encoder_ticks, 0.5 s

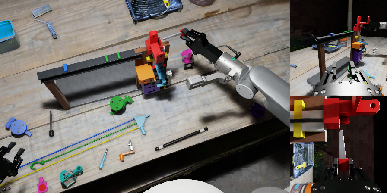R joints 42 76 -49 -105 -11 -4 -2, 573 -254 341, 87 49 0, 1 -1 100, 21. L joints -14 99 53 -96 -107 -44 -63, 390 342 286, 60 -78 17, -79 -61 0, 27. Camera 119 34 1067, 37 -12 -92, -31 -95 0
2531,2908,1495,856,1918,2006,2027,21,1889,3175,2655,959,832,1548,1328,27

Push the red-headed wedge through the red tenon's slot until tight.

2520,2891,1515,853,1911,2015,2036,0,1889,3175,2655,959,832,1548,1328,27
